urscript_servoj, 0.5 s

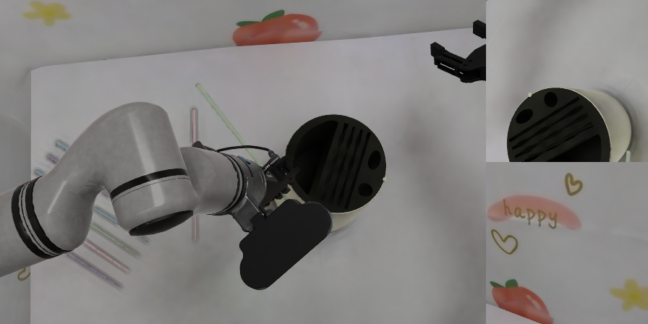R joints 12 115 -43 -114 -131 -92 147, 430 -326 260, 79 21 -58, 27 -96 1, 62. L joints -75 -86 -58 -99 97 -80 70, 288 -39 243, 5 -38 -92, -44 82 -36, 4. Camera 183 34 902, 22 -5 -97, -22 -98 0
servoj([0.2140, 2.0022, -0.7540, -1.9965, -2.2935, -1.6029, 2.5743]) # right
rq_move(0) # right
servoj([-1.3038, -1.5032, -1.0166, -1.7234, 1.6882, -1.3925, 1.2218]) # left
rq_move(239) # left

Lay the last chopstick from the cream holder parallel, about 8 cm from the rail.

servoj([-1.2878, -1.7192, -0.6696, -1.6689, 2.0079, -1.3681, 1.5325]) # left
rq_move(255) # left
